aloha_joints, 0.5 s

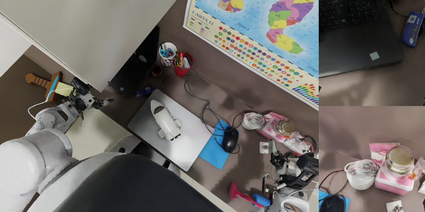R joints -86 -75 121 -127 -48 -27 59, 457 -346 257, 93 26 -26, 28 -96 2, 120. L joints 148 -85 -123 -131 65 -30 1, 243 364 132, 93 -16 -32, -17 -99 0, 120. Camera 202 30 856, 16 12 -98, 59 -81 0
[2.577, -1.479, -2.142, -2.291, 1.135, -0.530, 0.019, 1.00, -1.507, -1.301, 2.120, -2.215, -0.839, -0.475, 1.037, 1.00]

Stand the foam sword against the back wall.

[2.584, -1.610, -2.188, -2.332, 1.016, -0.310, -0.181, 1.00, -1.507, -1.301, 2.120, -2.215, -0.839, -0.475, 1.037, 1.00]
